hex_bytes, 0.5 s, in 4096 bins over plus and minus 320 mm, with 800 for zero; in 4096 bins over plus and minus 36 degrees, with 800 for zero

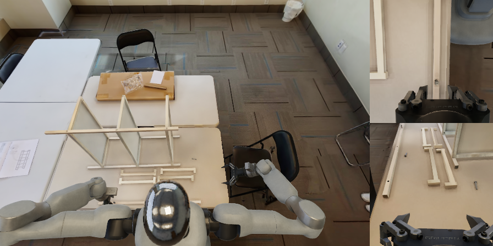R 251 1276 416, -76 64 7, 9 0 100, 102. L -446 1308 261, 0 100 0, 3 0 -100, 38. Camera 1387, 1 84 55, 100 -1 0

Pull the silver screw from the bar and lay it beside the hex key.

80080080080080080000D7E48018847FA7F57FCB9D
